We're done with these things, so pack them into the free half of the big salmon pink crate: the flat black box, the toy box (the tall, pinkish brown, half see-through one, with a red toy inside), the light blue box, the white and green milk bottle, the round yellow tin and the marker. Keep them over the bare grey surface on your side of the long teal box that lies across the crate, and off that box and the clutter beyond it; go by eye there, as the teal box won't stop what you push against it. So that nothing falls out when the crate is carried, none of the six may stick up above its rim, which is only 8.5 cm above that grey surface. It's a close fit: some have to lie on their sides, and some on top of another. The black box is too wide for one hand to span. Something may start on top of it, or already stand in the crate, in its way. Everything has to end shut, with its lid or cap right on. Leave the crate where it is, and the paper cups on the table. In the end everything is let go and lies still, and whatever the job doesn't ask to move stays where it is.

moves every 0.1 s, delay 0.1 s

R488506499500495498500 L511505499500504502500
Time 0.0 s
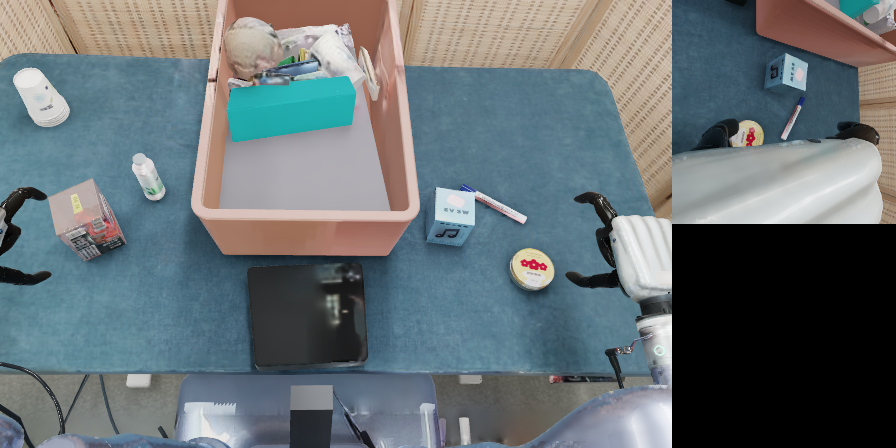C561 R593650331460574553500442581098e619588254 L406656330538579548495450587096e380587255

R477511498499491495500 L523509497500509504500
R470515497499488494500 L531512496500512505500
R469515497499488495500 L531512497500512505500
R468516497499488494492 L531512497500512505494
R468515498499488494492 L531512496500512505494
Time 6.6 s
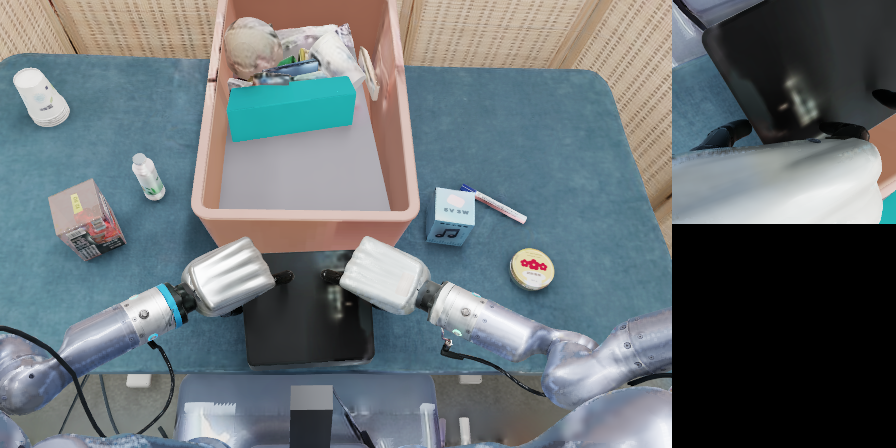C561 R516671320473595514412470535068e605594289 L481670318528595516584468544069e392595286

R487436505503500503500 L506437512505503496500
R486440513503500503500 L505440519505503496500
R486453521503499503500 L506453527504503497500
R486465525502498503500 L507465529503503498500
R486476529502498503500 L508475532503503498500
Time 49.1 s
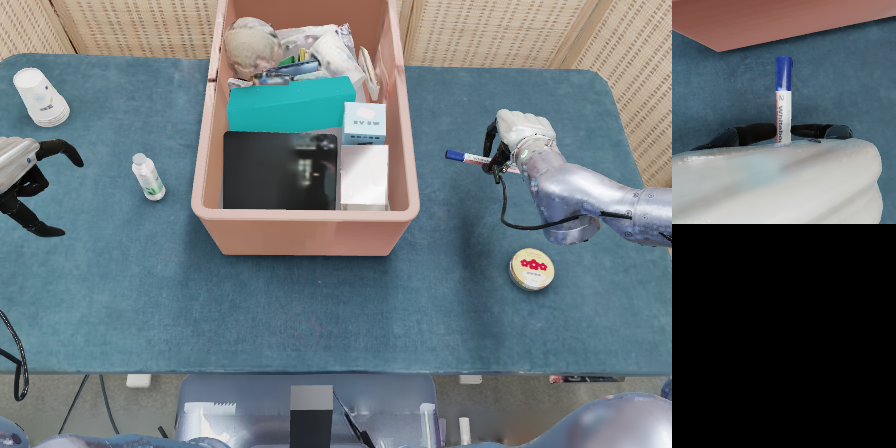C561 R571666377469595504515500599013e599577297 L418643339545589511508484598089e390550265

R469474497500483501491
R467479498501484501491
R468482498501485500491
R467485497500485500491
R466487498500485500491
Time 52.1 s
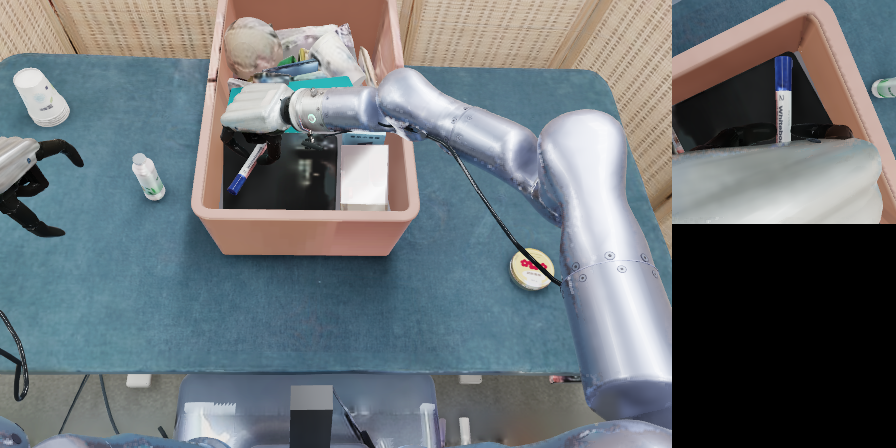C561 R474663370489596476409499541013e559590315 L418643339545589511508484598090e390550265

R496509500
R499511500
R500512499
R500510499
R501509500
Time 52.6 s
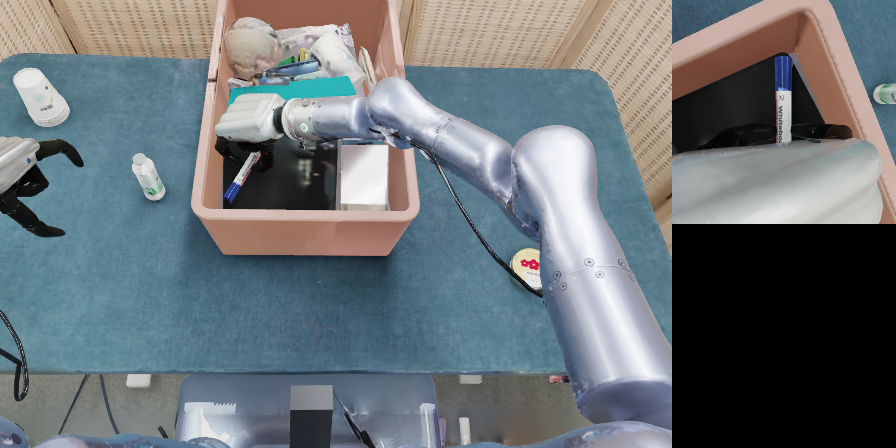C561 R472668370489596476408500540013e554595314 L418643339545589511508484598090e390550265

R500509500
R501509500
R501508500
R500505499
R501503500
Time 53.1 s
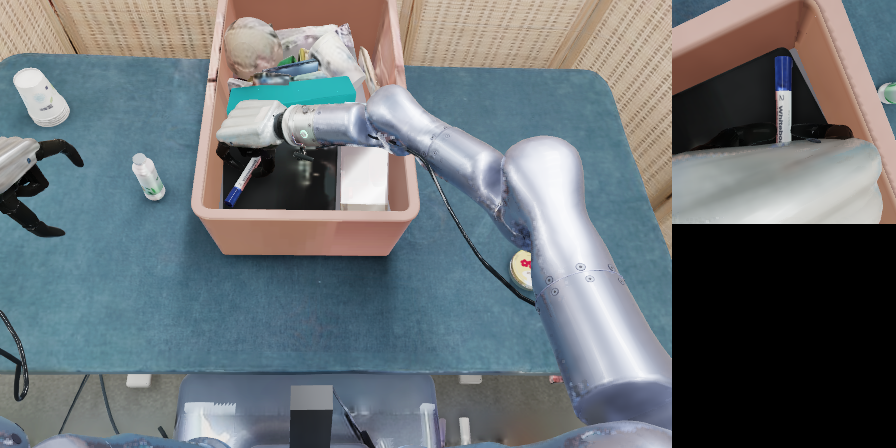C561 R472671370489596476408500540013e553598313 L418643339545589511508484598090e390550265

hold
hold
hold
hold
R501501500500499500531 L498510508500496495500
R500500500500499500531 L495520516500491490500
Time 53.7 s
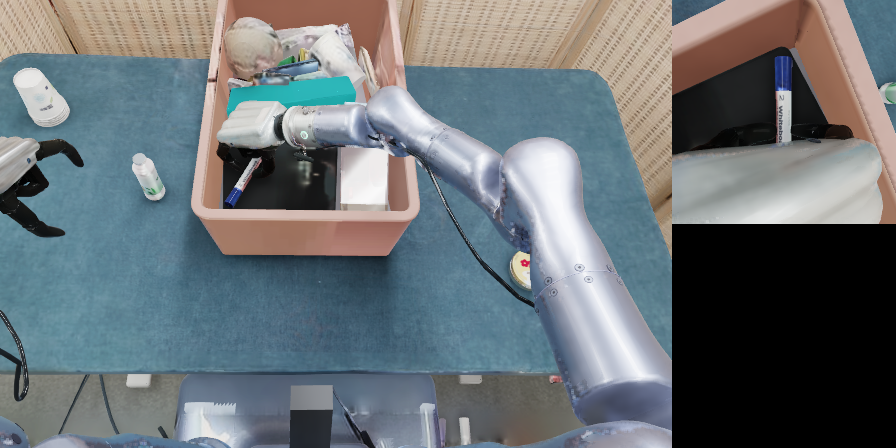C561 R473671370489596476408500540013e553598313 L417643339545588511507484598090e390552266

R500499500500500500521 L494527519500489486496
R499497499500500500506 L494527520500489485500
R501484500 L494528520500490485493
R503472501 L495527521500490485494
R515469499501503500500 L495528520500490486490
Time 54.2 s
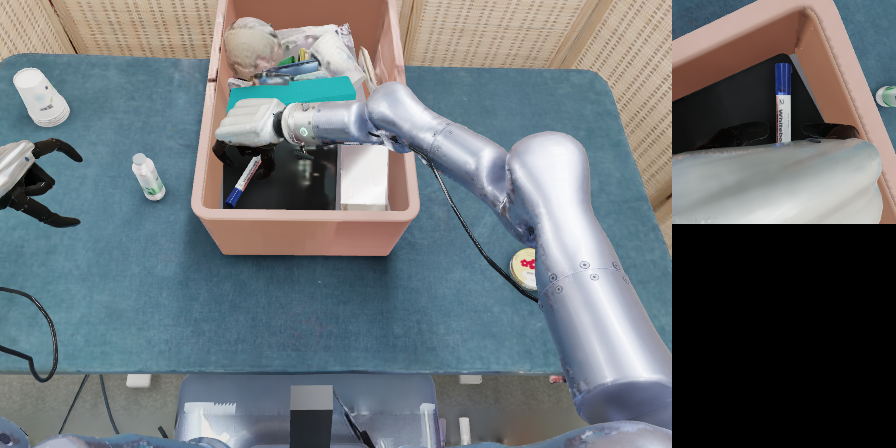C561 R472668369488596474408500540032e555595313 L413655349562576521486484598087e384569270

R525474495501506501500 L495528520500490486492
R533484494502508501500 L496529520499490486490
R534489494501509501500 L497529520499490486494
R535493492501509501508 L498528520500490485500
R535493492501509502508 L497529520500490486500
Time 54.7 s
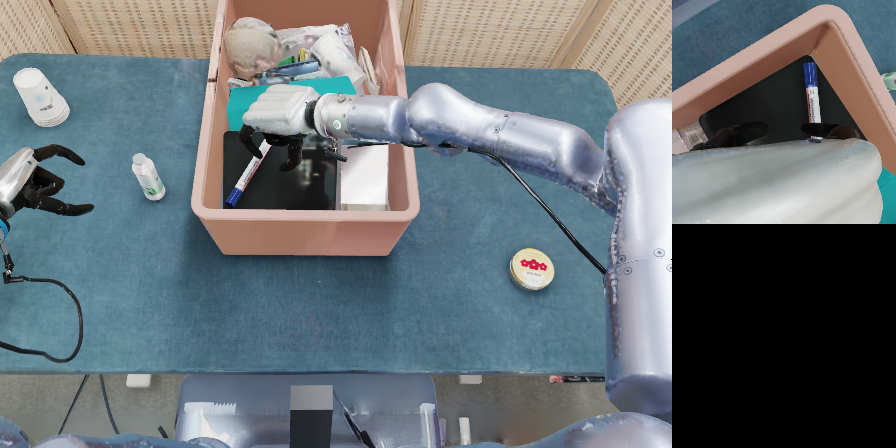C561 R485657366483596477414497551033e573583313 L409668360573559535464490593073e385588274

R535494491500509502513 L499529521500490487500
R534495492500509502511 L501528521500490487500
R534495492501509502514 L511526520499494490500
R534494492500509502511 L520524519499496493500
R534493492500509502514 L517513512500499496500
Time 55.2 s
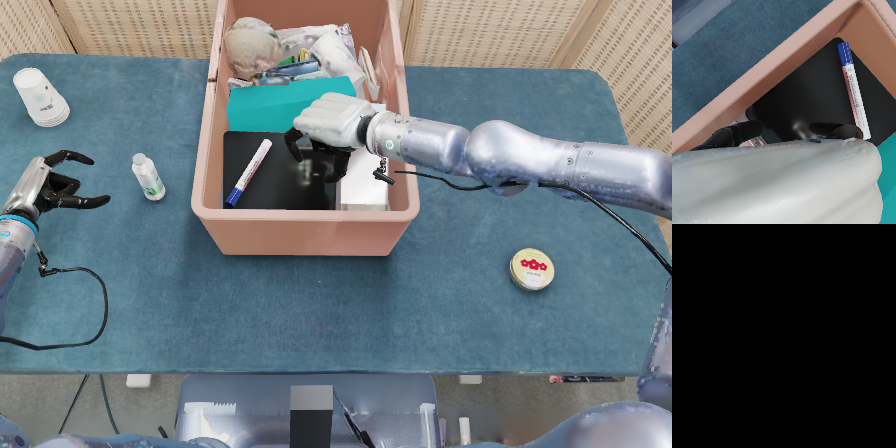C561 R501655362476595481423494564047e589579305 L408681370577544547449498586073e390605278

R534493493501509502511 L508505503
R533493492501509502515
R533493492500509502512
R534494492500509502514
R534494492501509502511
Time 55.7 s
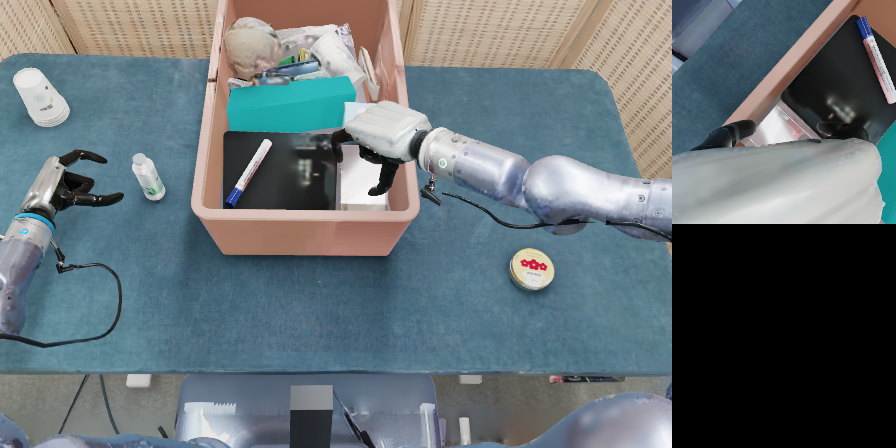C561 R518651357469594485435491575064e601576295 L411683372578542547448500586073e393608280

R534494492501510502514
R534494492500510502512
R534495492500509501515
R534495491501509501511
R534495491501509502513
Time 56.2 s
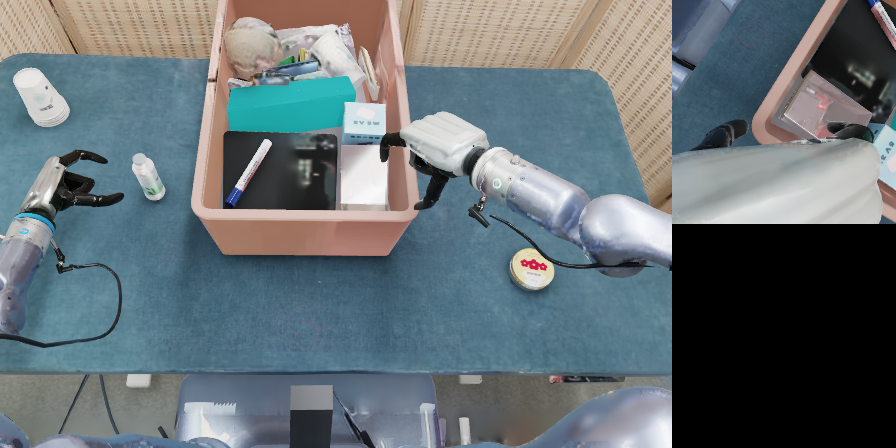C561 R534649353464593491448488585082e611574281 L411684372578542547449500586073e393608280

R534495492500509502510
R535496492500509502507
R534496491501509501500
R534496490500509501500
R534495491500509502500
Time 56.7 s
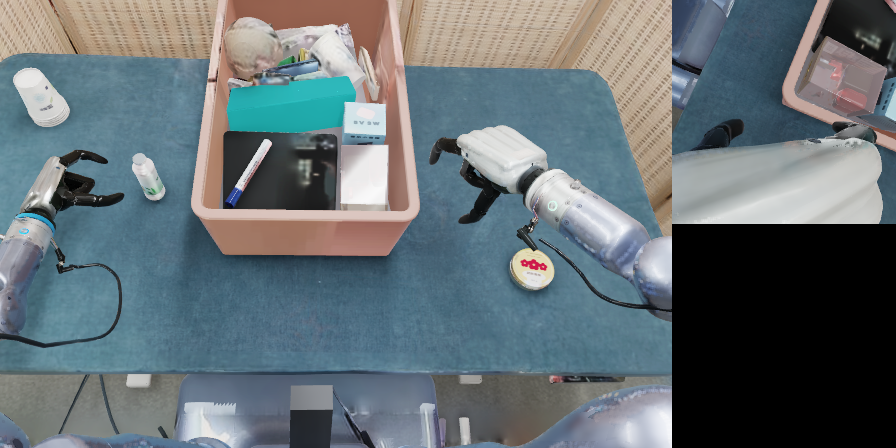C561 R550646348459591498463486592089e617574265 L411684372578542547449500586073e393608280

R535496491500509502500
R535496491500509501500
R532496492501509501500
R527497493501507501500
R521498494500506501500
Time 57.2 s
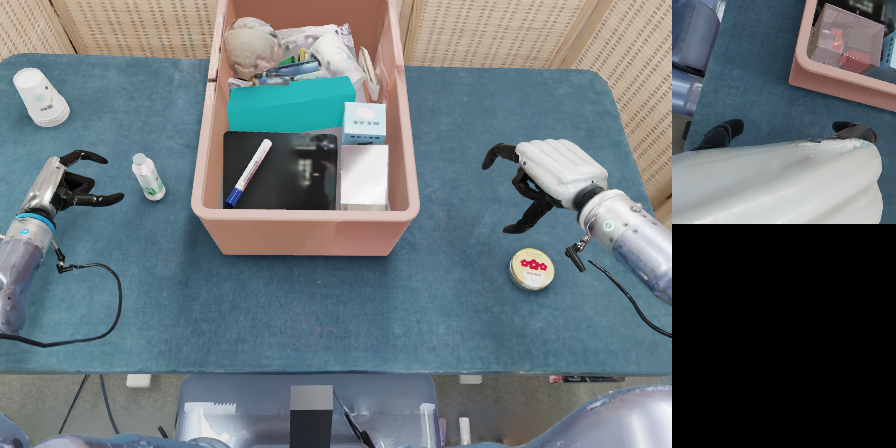C561 R566644344456590505478484596089e619573250 L411684372578542547449500586073e393608280

R513499497500503500500
R511499498500502500500
R511499497500503500500
R512499497500503500500
R510499498500502500500
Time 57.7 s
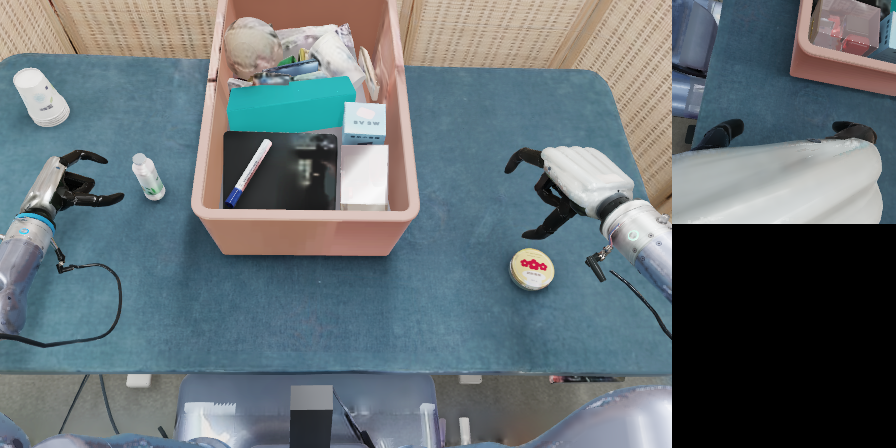C561 R572643342455589508485484598089e618574243 L411684372578542547449500586073e393608280

R509500499500502500500
R509500499
R509499498500502500500
R509500498
R505500499
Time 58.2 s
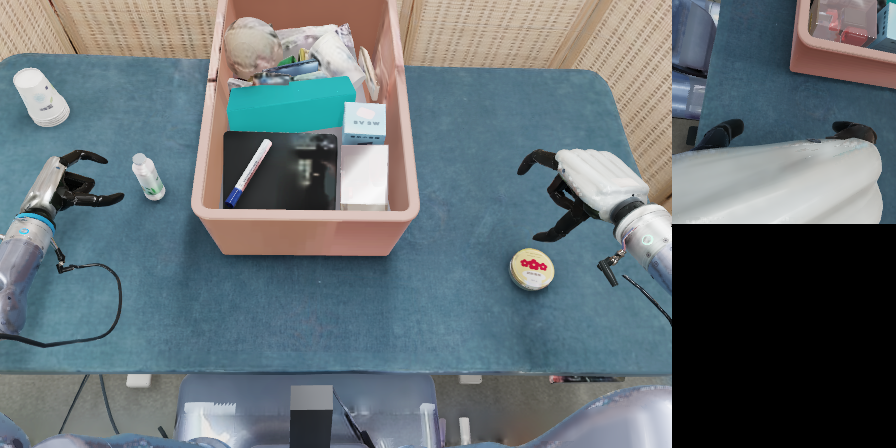C561 R576642341455589509488484598089e618574240 L411684372578542547449500586073e393608280

R503500500
hold
hold
R502501500
R502501500
hold
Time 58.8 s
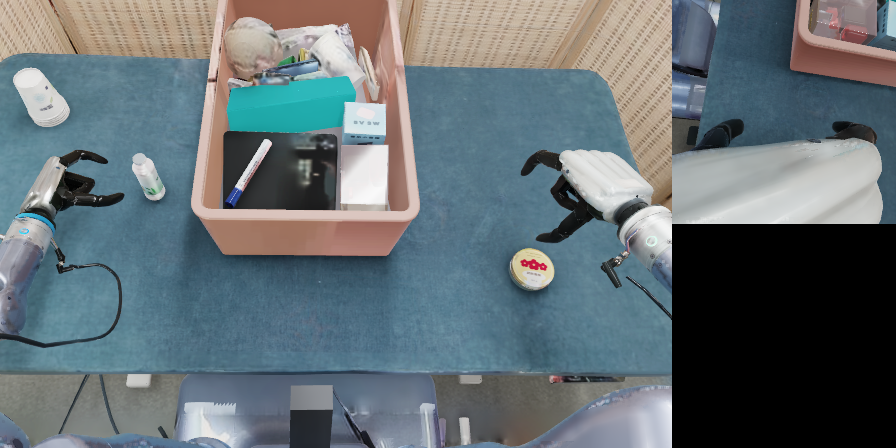C561 R577642341455589509488484598089e618574239 L411684372578542547449500586073e393609280

hold
hold
L508505505
L516509509
L522511511
L521511511
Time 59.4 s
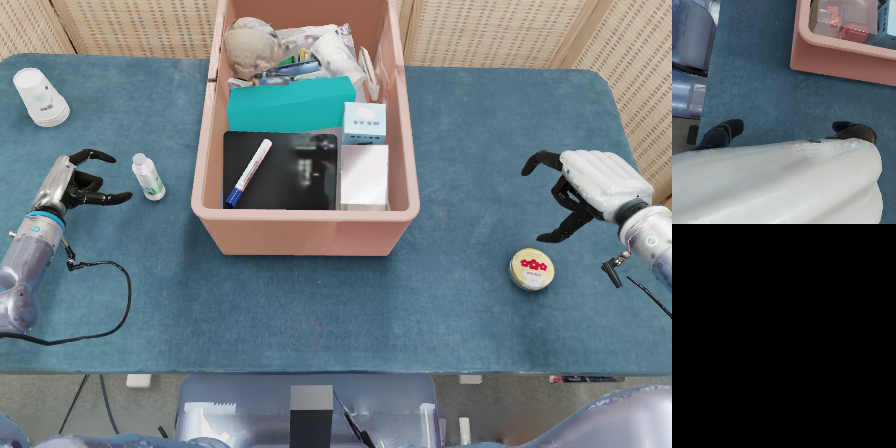C561 R577643341455589509488484598090e618574238 L415686375578542547449499586073e395611282

L518509510
L516508509
L511506507
L509505505
L505503503500499500460
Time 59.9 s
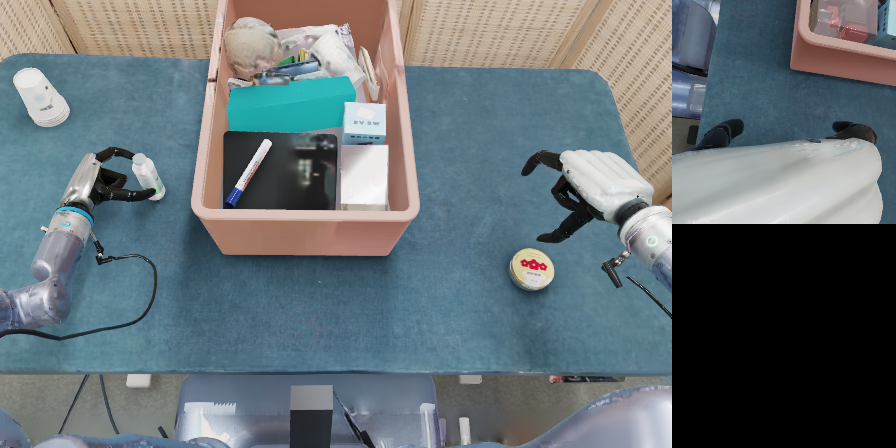C561 R577643341455589509488484598090e618574238 L422690379578542547449500586073e400615285

L502501501500499500460
L500500500500499499460
L500500500500500499469
L500500501500500500469
L499500501500500501469
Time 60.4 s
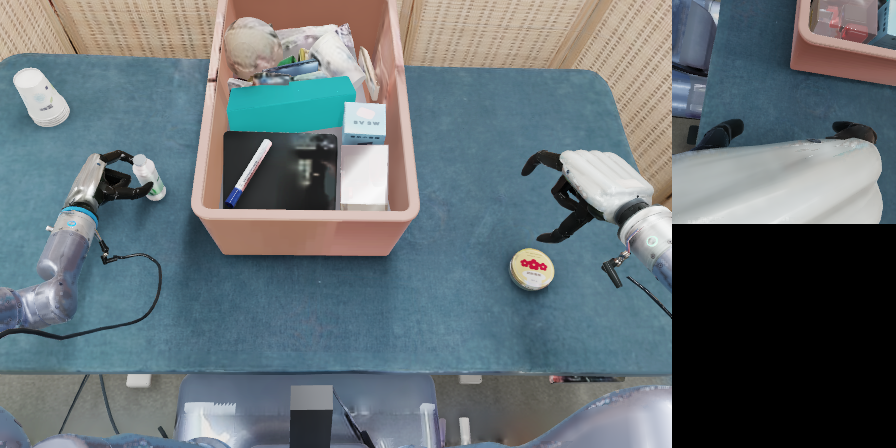C561 R577643341455589509488484598090e618574238 L423690379578542547449500586035e401616285

L499496500
L500492500
L498476501
L497463502
L494472503
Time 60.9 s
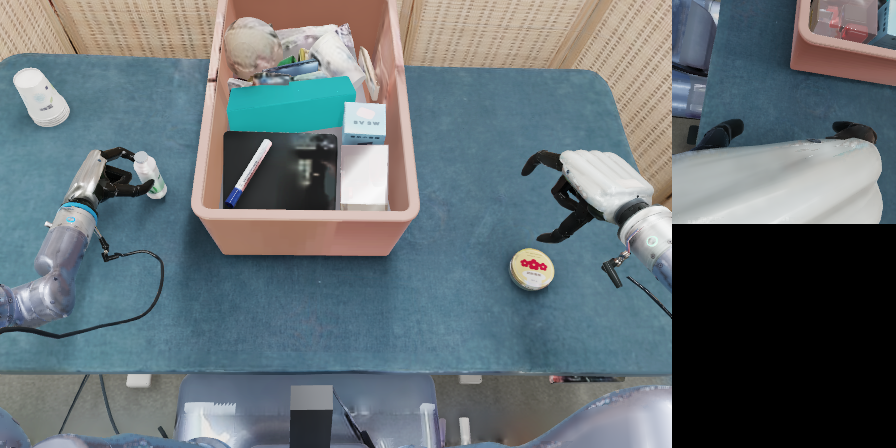C561 R577643341455589509488484598090e618574238 L425685379578543545449501586035e399612285

L494489502
L498500500
hold
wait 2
L505488500499501503490
L510475499497502507490
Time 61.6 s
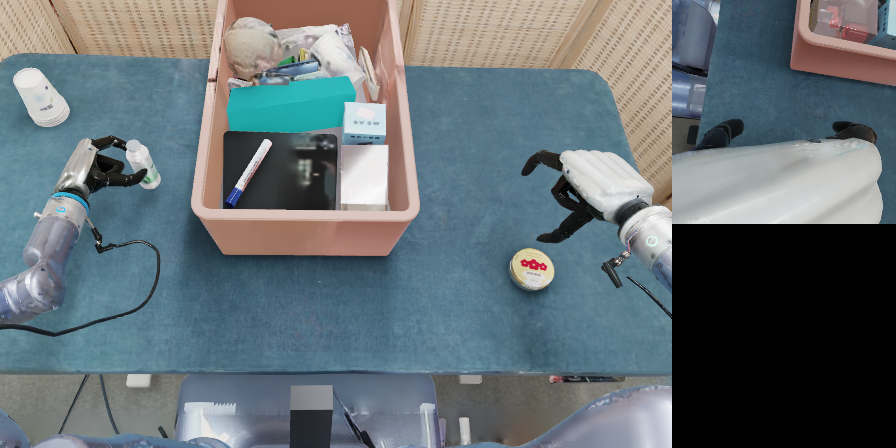C561 R577643341455589509488484598090e618574238 L424680379577543546449500586035e396606286

L516466501496502511490
L519466502495503515490
L523469500494504515490
L523470500494503516490
L523471499494503517490
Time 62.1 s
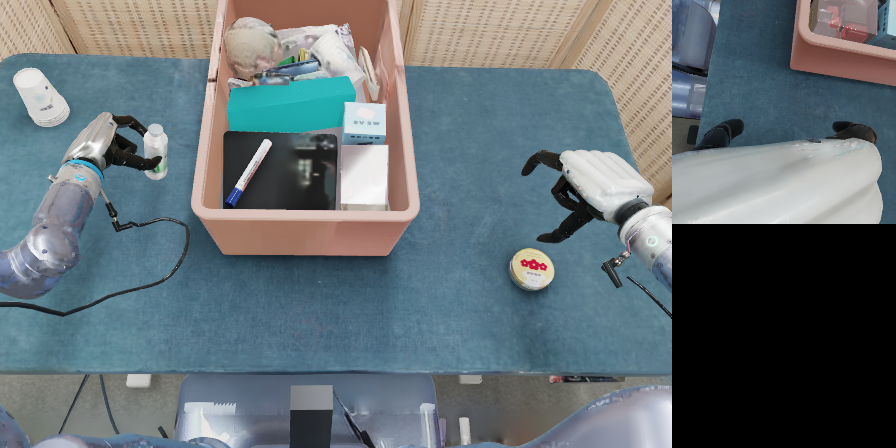C561 R577643341455589509488484598090e618574238 L434667378567565535455497589035e397588294

L524470499494504516490
L523470499494504516490
L524469499494504517490
L526471498494505516490
L527472498494505515490
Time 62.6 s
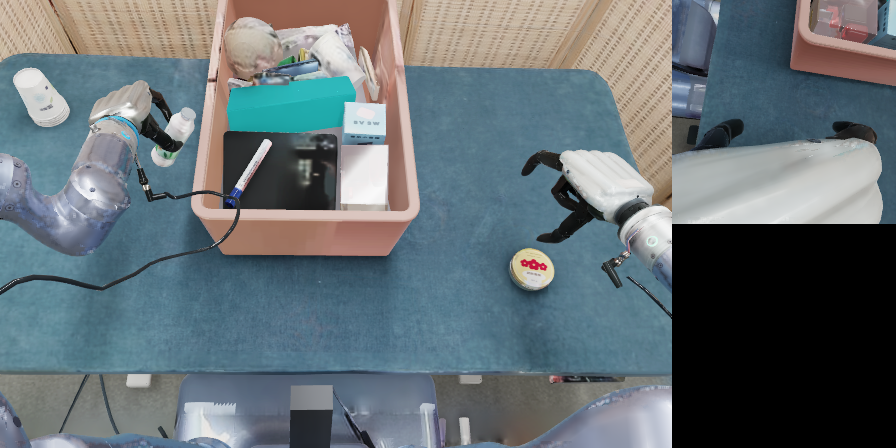C561 R577643341455589509488484598090e618574238 L446653376545587521464496593035e411568305

L527476498494504515490
L528478498495504515490
L530485497495505515490
L533490496494505516490
L536497494493505516490
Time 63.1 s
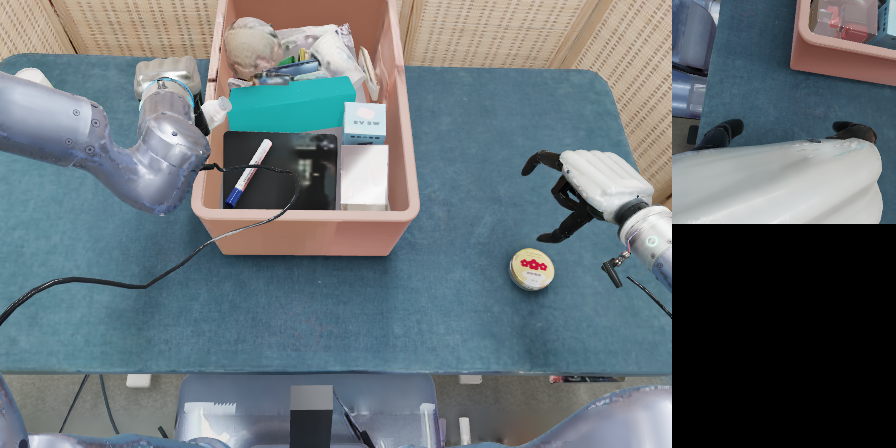C561 R577643341455589509488484598090e618574238 L459644375518598508474497596035e431556309

L537501494494505515490
L536507492494506515490
L535509491494506515490
L535511490494506515490
L534513489494506514490
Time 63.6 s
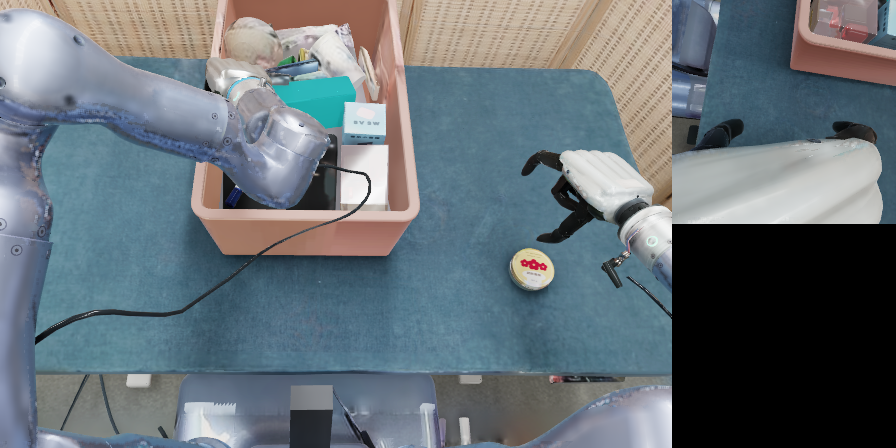C561 R577643341455589509488484598090e618574238 L475645372490599496483502599035e454560311

L533515487495507513490
L531516486496507513490
L528518485496507513490
L526521485496507512490
L516514490497504507490
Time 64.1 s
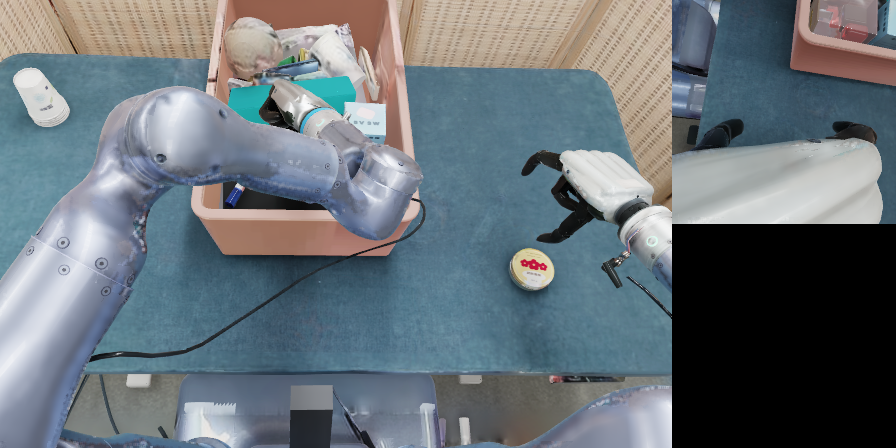C561 R577643341455589509488484598090e618574238 L490652366465593491494508600035e474570308

L510516493499503503490
L506518497500502503490
L507520495499503504490
L505511498499502502490
L502509500
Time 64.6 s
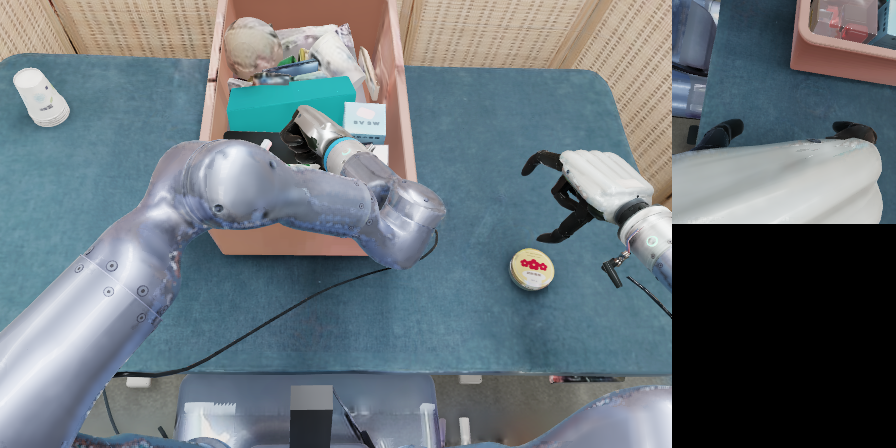C561 R577643341455589509488484598090e618574238 L495661363459590490498510599035e481579305

L500509501
L500512500
L500509501
L499508501
L499507501
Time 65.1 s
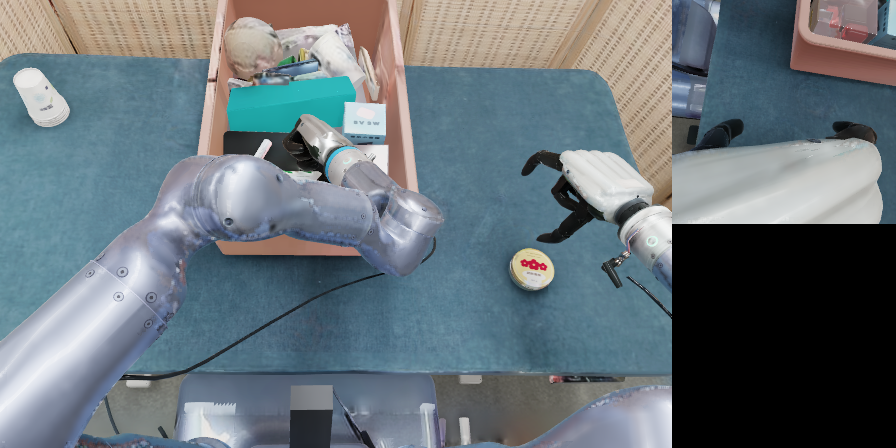C561 R577643341455589509488484598090e618574238 L495665363459590490499511599035e482583304

L499507501
L500506501
L500504500
hold
hold
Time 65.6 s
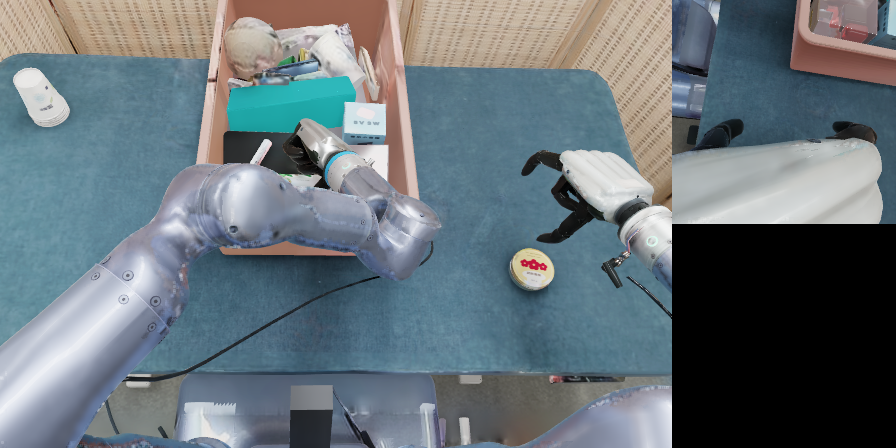C561 R577643341455589509488484598090e618575238 L495668363458590490498510599035e482585304

hold
R506511501500498497500 L500501500500500500534
R512523501500495493500 L500501500500500500534
R515529501499493491500 L500500500500500500525
R515529502499492491500 L500498500500500500507
R516529503500493491500 L499484500
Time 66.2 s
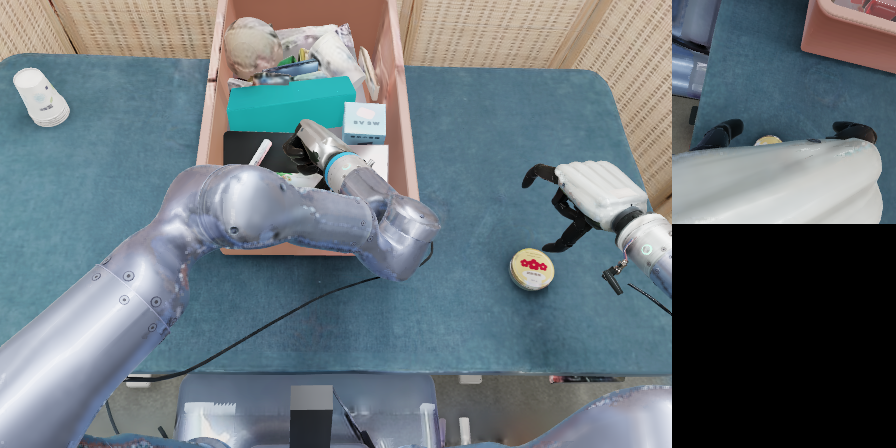C561 R582652341464593506479486597090e617584237 L495668363458590490499510599056e481584304

R516530502500493492500 L497470500
R516530501500493492500e487548494 L486466501502500495500
R516529501500493493500 L477472499502501491500
R515529501500494493500 L466480500501501491505
R513529502500494493500 L464486501502501490505
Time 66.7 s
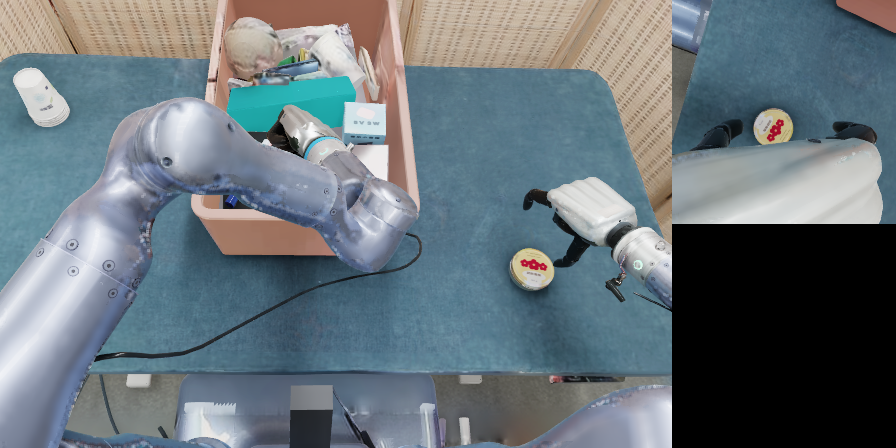C561 R591667341481598502464491593090e612605235 L489658361466593491501510599057e471572309

R513529502499493493500 L463492500502501489510
R514529502499493493500 L463493500502502490509
R513530503500494493500 L463493500502502490511
R511531502500495494500 L463493499502502489509
R507532502500496497500 L463492499502502489512
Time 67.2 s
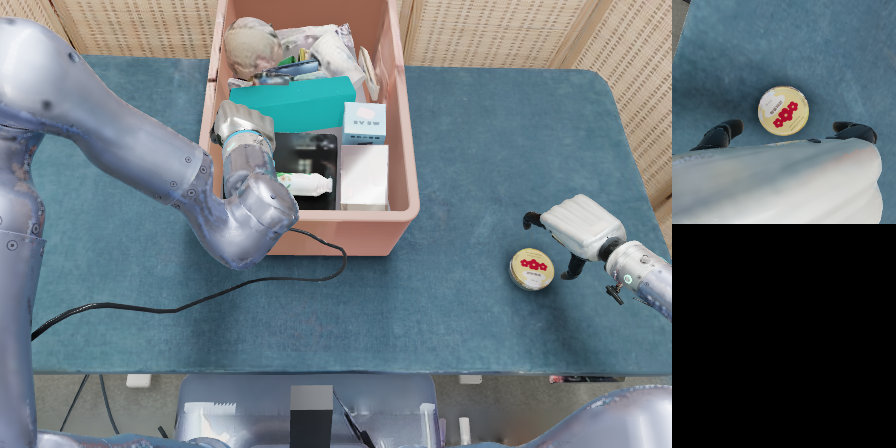C561 R599682342497600500451498587090e607617240 L472655360485599494506507600066e445562312

R503532501499498499500 L463492499502502489510
R499519501 L464492499502501489512
R498506501 L463493497502501490509
R500499502 L463493495502501490512
L463493494502501490509
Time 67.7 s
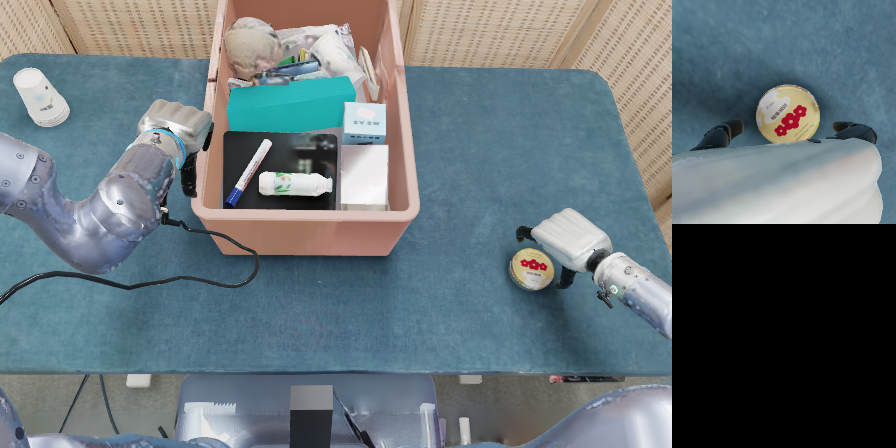C561 R600692342499600499449500586090e603623244 L455652358505600497510503600080e418557304

L463493493503501490511
L463493491503501490509
L465493488503501491506
L465493486504501491500
L467493483504501492500
